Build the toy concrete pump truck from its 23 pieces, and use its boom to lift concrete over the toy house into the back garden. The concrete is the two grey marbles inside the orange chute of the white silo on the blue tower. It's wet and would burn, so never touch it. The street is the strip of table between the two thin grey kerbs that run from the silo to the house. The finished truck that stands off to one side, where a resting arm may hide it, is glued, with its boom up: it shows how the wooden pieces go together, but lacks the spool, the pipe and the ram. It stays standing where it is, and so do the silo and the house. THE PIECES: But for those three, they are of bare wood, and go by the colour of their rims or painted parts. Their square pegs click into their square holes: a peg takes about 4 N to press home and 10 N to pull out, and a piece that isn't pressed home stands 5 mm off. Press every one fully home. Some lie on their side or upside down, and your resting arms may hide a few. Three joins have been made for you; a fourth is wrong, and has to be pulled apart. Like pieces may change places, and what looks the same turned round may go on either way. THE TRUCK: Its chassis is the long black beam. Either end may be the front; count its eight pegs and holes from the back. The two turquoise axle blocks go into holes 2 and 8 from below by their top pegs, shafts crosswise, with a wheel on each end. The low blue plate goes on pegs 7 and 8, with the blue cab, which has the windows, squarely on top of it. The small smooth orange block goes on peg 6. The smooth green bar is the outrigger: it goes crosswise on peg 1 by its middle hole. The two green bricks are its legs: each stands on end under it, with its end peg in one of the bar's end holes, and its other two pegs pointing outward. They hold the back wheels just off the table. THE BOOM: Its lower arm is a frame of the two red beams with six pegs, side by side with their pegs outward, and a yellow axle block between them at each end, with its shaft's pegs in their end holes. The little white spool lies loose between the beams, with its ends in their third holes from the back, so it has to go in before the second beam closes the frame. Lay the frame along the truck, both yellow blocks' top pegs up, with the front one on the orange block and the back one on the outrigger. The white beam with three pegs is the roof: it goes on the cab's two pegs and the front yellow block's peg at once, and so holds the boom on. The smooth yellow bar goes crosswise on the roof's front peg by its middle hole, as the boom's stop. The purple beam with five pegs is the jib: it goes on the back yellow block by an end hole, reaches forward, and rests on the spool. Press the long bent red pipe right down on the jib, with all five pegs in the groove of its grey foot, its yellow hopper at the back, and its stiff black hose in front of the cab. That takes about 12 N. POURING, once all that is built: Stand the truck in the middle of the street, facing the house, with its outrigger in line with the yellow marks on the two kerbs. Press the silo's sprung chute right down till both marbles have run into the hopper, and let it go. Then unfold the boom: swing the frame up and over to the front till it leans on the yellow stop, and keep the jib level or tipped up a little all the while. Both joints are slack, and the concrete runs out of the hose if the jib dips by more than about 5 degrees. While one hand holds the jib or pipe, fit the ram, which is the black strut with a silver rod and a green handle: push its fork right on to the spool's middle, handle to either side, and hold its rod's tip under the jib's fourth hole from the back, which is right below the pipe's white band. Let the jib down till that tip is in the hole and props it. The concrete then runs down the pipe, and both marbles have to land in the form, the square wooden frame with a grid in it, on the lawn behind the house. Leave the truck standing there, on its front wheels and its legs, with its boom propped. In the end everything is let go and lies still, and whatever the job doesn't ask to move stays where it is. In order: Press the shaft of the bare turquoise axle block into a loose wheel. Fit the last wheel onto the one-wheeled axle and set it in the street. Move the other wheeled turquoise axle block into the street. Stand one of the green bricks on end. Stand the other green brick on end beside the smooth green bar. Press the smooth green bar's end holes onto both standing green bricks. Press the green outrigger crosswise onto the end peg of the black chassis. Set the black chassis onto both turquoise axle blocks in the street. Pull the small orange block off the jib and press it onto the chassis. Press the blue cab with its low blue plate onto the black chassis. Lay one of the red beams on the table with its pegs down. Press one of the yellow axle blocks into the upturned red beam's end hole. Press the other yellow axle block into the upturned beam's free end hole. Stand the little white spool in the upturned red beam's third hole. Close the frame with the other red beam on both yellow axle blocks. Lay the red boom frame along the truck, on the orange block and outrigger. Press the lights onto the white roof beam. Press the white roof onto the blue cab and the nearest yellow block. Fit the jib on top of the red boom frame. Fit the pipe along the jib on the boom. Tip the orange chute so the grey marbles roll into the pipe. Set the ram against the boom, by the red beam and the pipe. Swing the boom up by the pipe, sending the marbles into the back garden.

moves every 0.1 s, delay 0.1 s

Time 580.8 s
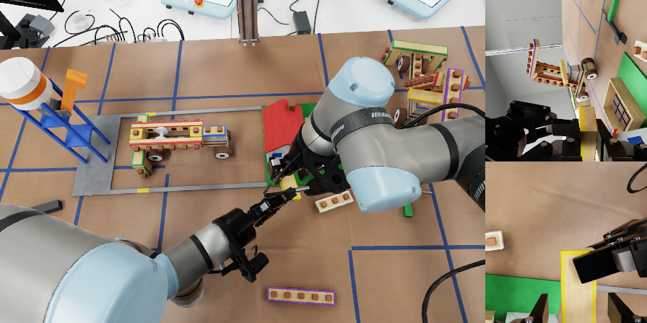C566 R516664311475597495406475477055 L519664303581520556477597497016

R499501498499500500460
R500501499499500500460
R500501499499500500460
hold
R500500500500500500460
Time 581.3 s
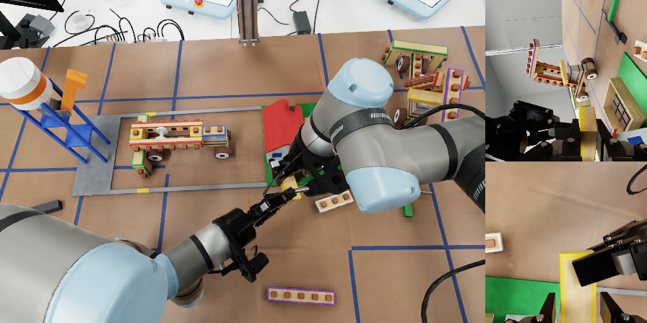C566 R516665310475597494406475477037 L519664303581520556477597497016

R500499501500500500469
R500499501500500500469
R500499501500500500469
hold
hold
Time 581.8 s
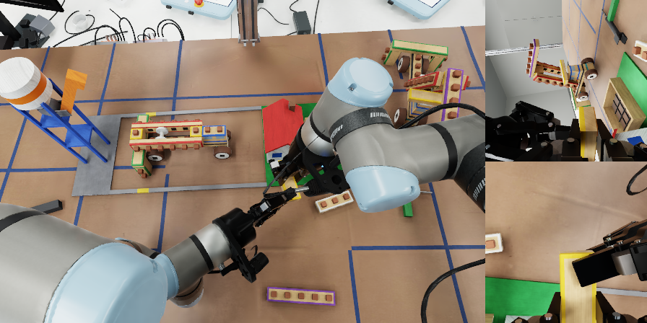C566 R516665310475597494406475477031 L519664303581520556477597497016

hold
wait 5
L500501500500500500516
L500501500500500500516
L500501500500500500516
L500501500500500500516
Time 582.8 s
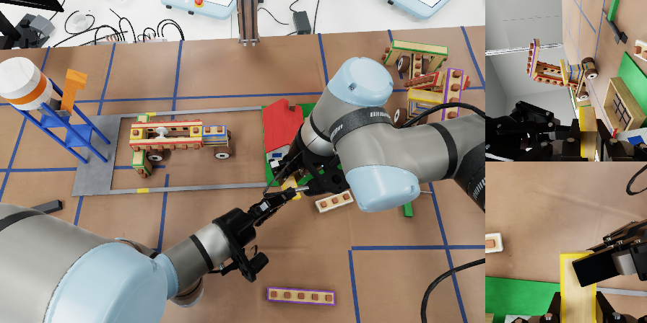C566 R516665310475597494406475477031 L519664303581520556477597497018

L500501500500500500512
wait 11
L497499498
L495498496
L490497493
L486496489
L483495487
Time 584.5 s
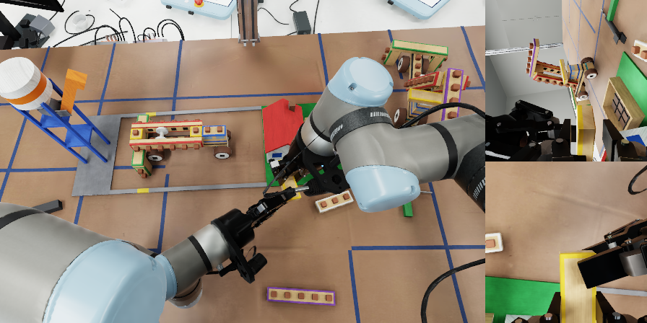C566 R516665310475597494406475477031 L518664302581520556477597497032

L486496489
L485496489
L485495489
L483495487
L486496490
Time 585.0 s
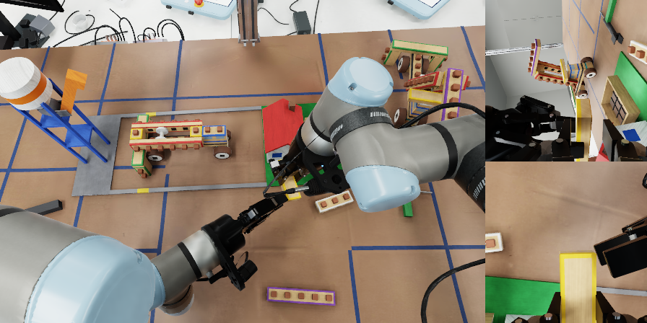C566 R516665310475597494406475477031 L513663299581520556477597497032

R501496500 L487496490
R502491500 L489496491
R506487501 L492497494
R510484502501499499490 L494498496
R511486503 L497499497
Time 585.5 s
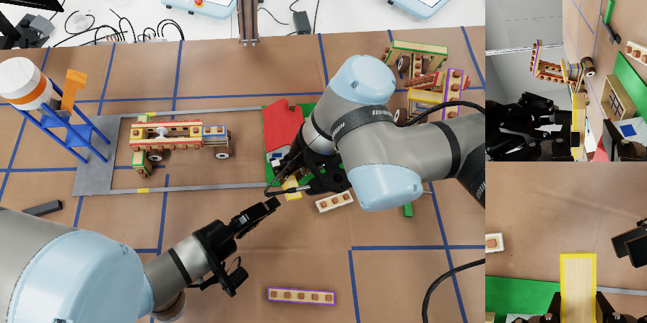C566 R516663310475597494406475477031 L510662297581520556477597497032

R514493503 L498499498
R516501504501499498490
R517507504501499497490
R518512504501499496490
R519514503501499496490
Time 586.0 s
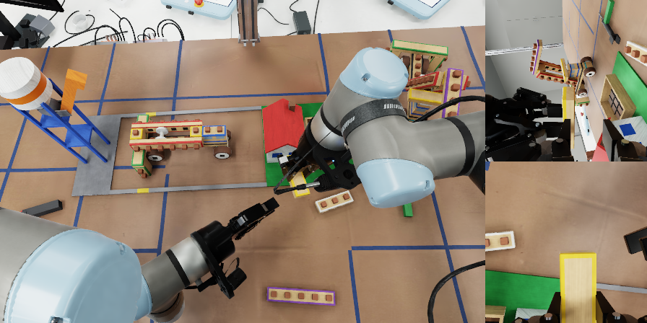C566 R521662311477597495406477476031 L509662296581520556477597497032

R517514503500499497490
R516515503500499497490
R516516503500499497490
R517517503500499497490
R517518503500499497490
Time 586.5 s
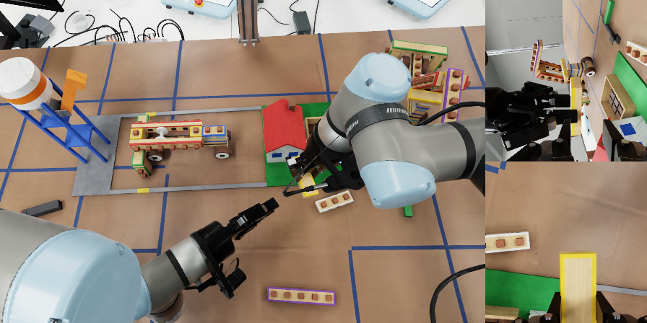C566 R526665312480598496405480475031 L509662296581520556477597497032

R517519503500499497490
R517519503501499497490
R518519503501499497490
R515516502501500497490
R515516502500500497490
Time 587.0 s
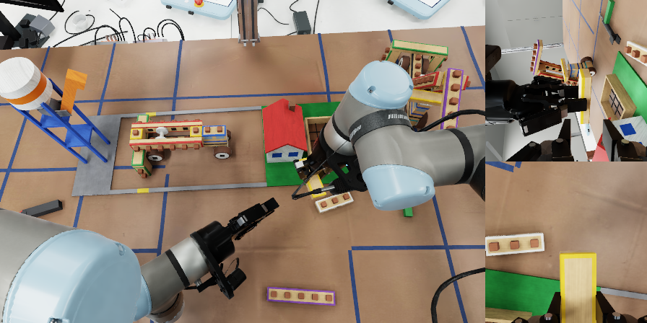C566 R531671313484599496405483473031 L509662296581520556477597497032

R515516502500500497490
R516517502500499497490
R517518503500499497490
R517519503500499497490
R517519503501499497490
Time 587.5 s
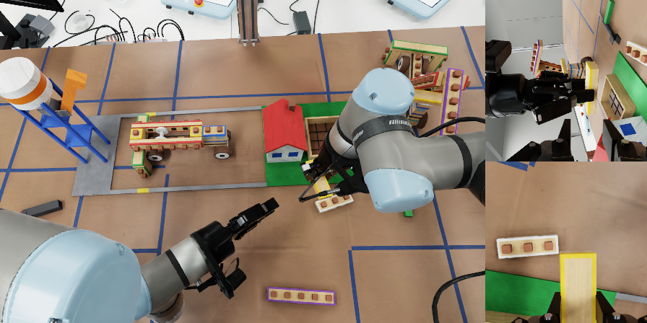C566 R535675314487599497405486473031 L509662296581520556477597497032

R517519503501499496490
R514516502501499497490
R515516502500499497490
R515517502500499497490
R516518503500499497490
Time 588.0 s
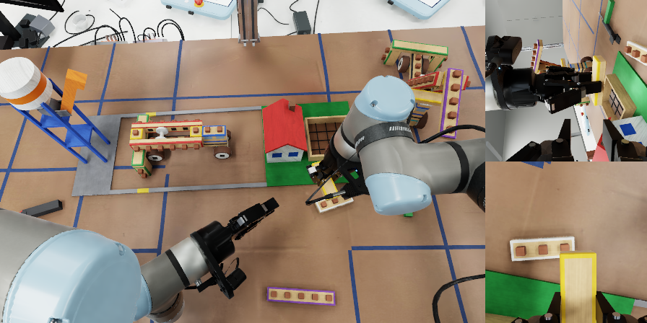C566 R540680315490599498405490472031 L509662296581520556477597497032

R517518503500499497490
R517519503500499497490
R517518503500499497490
R517518503500499497490
R515516502
